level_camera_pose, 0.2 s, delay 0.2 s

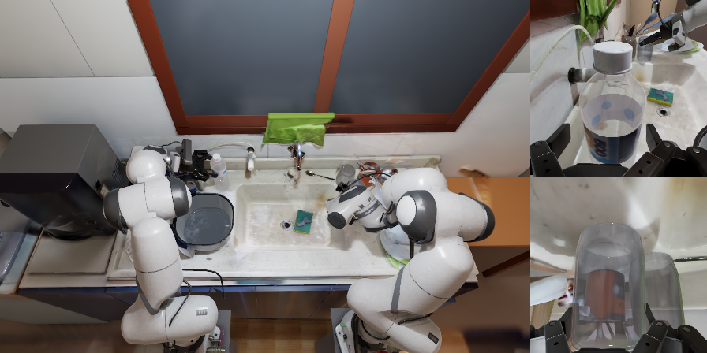R 407 1189 701, 44 55 71, -85 -1 53, 75. L -218 1119 765, 90 42 11, 12 0 -99, 88. Camera 1277, 0 84 54, 100 0 0
R602797425544555571415499553075 L445780441590542511512500401088

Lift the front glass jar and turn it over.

R600789420547553571417500555035 L434769437591541511512500401088
